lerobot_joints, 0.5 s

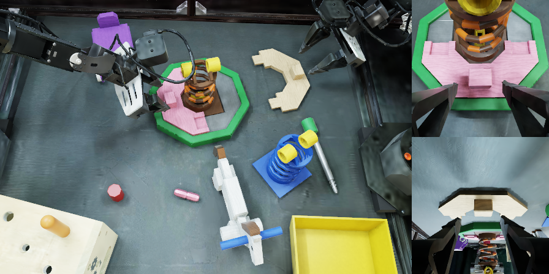R joints -80 8 41 -129 -57 52, 258 -277 54, -15 62 -77, -97 -25 -1, 54. L joints 20 6 40 -33 4 37, 142 57 63, 17 -63 -76, -96 -27 0, 50. Camera -261 -11 699, 44 -4 -90, 1 -100 5
{"right_j1.pos": -79.6, "right_j2.pos": 7.8, "right_j3.pos": 40.7, "right_j4.pos": -129.2, "right_j5.pos": -56.8, "right_j6.pos": 51.9, "right_grip.pos": 91, "left_j1.pos": 20.3, "left_j2.pos": 6.2, "left_j3.pos": 39.9, "left_j4.pos": -33.4, "left_j5.pos": 4.2, "left_j6.pos": 37.1, "left_grip.pos": 84}

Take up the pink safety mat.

{"right_j1.pos": -82.0, "right_j2.pos": 4.6, "right_j3.pos": 38.8, "right_j4.pos": -132.3, "right_j5.pos": -61.0, "right_j6.pos": 54.5, "right_grip.pos": 91, "left_j1.pos": 19.6, "left_j2.pos": 10.8, "left_j3.pos": 37.8, "left_j4.pos": -47.5, "left_j5.pos": 2.4, "left_j6.pos": 50.8, "left_grip.pos": 85}
